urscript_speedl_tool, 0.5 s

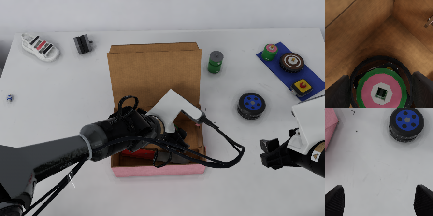R 221 539 227, -18 80 58, 95 -1 30, 59. L 6 651 303, 32 87 38, 76 0 -65, 52. Camera 706, -2 87 49, 100 2 0

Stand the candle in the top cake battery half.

speedl(in_tool([0.000, 0.000, 0.000, 0.00, 0.00, 0.00]), a=5) # right
rq_move(85) # right
speedl(in_tool([-0.001, 0.001, 0.000, 0.00, 0.00, 0.00]), a=5) # left
rq_move(102) # left
